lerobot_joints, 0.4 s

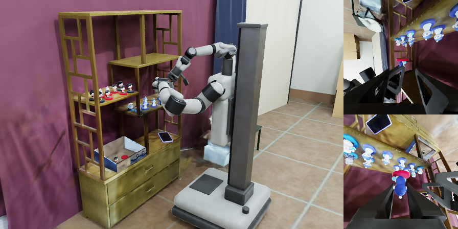R joints 29 141 94 -128 -4 -39 -42, 404 -8 625, 53 27 -81, -46 89 0, 30. L joints 48 105 91 -145 -68 -24 14, 370 55 616, 46 -81 -36, 87 49 1, 64. Camera -720 1542 1115, 54 -77 -34, -82 -57 0
{"right_j1.pos": 29.2, "right_j2.pos": 140.6, "right_j3.pos": 93.8, "right_j4.pos": -127.6, "right_j5.pos": -3.8, "right_j6.pos": -38.9, "right_j7.pos": -41.8, "right_grip.pos": 33, "left_j1.pos": 48.4, "left_j2.pos": 104.9, "left_j3.pos": 90.8, "left_j4.pos": -144.8, "left_j5.pos": -68.3, "left_j6.pos": -23.6, "left_j7.pos": 14.0, "left_grip.pos": 72}

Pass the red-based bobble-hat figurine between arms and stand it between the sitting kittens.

{"right_j1.pos": 29.2, "right_j2.pos": 140.5, "right_j3.pos": 93.7, "right_j4.pos": -127.4, "right_j5.pos": -3.9, "right_j6.pos": -39.2, "right_j7.pos": -41.7, "right_grip.pos": 22, "left_j1.pos": 48.6, "left_j2.pos": 105.5, "left_j3.pos": 90.6, "left_j4.pos": -144.5, "left_j5.pos": -68.8, "left_j6.pos": -23.5, "left_j7.pos": 14.7, "left_grip.pos": 71}
